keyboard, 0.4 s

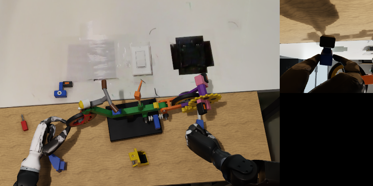R 184 1046 274, 13 61 78, -99 2 14, 22, tips 15 89 169, 14 129 188, 6 91 124, -8 97 116, -31 110 118. L -213 994 277, 90 1 43, -43 -3 90, 11, tips -11 101 161, -12 140 168, -3 110 116, 11 112 111, 35 114 109. Camera 1118, 0 94 35, 100 0 0

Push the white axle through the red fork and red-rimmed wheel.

R> x22 L> d4 w2 x11
